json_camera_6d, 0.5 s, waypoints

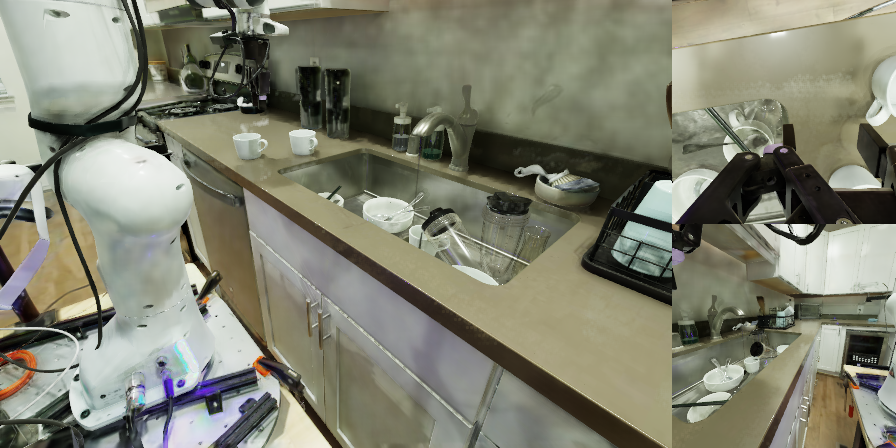R -219 -341 925, -4 88 48, -51 -43 75, 51. Camera 352, -1 -87 -49
{"arm": {"position": [-0.219, -0.341, 0.925], "rotation": [-0.862, 0.215, -0.459, -0.505, -0.432, 0.747], "gripper": 0.051}}

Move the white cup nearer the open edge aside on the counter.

{"arm": {"position": [-0.270, -0.397, 1.040], "rotation": [-0.875, 0.265, -0.406, -0.484, -0.448, 0.751], "gripper": 0.038}}
